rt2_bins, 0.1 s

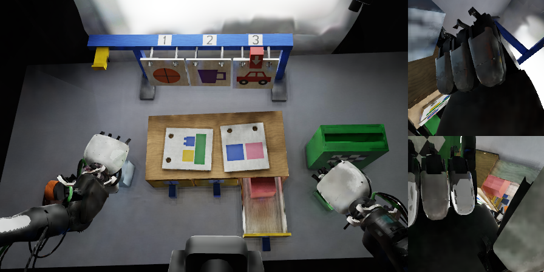R 284 -282 67, -4 8 -100, -88 -48 0, 81, tips 36 129 70, 40 21 79, 26 76 4, 40 74 -8, 53 73 -26. L 365 282 46, -6 -34 -94, 99 -16 0, 56, tips 35 -115 73, 35 -33 76, 20 -73 12, 33 -72 -2, 47 -71 -16. Camera 145 -4 862, 35 6 -93, -1 -100 -7

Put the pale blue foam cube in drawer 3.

0 128 128 128 128 128 128 26 128 128 128 128 128 128 128 128 128 128 128 128 128 128 128 128 129 129 128 128 128 222 128 128 128 128 128 128 128 128 128 128 128 128 128 128 128
